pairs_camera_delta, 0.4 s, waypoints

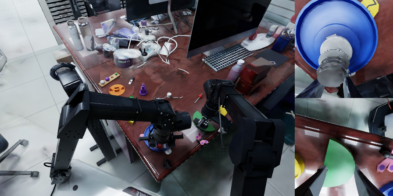R 258 120 737, 0 66 76, -68 55 -48, 55. L 54 202 659, -1 63 78, 100 -4 4, 33. Camera 654, 0 -66 -75

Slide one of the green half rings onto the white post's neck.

R: position x=-8 y=-17 z=-25 rotation rx=+0.2 ry=-0.5 rz=-0.4 grip=-41 | L: position x=+0 y=-15 z=-18 rotation rx=+0.0 ry=-0.1 rz=+0.1 grip=-1
